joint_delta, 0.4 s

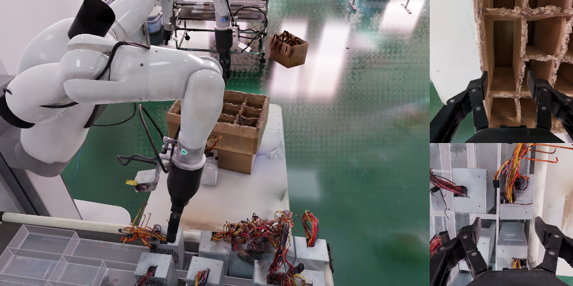R joints 153 -73 -142 50 -44 -96 -80, 353 -294 351, -20 -10 -98, -9 99 -8, 76. L joints -161 38 155 -42 51 87 -62, 367 506 356, 7 1 -100, -12 -99 -1, 56. Camera 541 -732 1029, -14 75 -64, 98 18 0

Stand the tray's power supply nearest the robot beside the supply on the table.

R446486500470505512488501 L500500500500500500500501
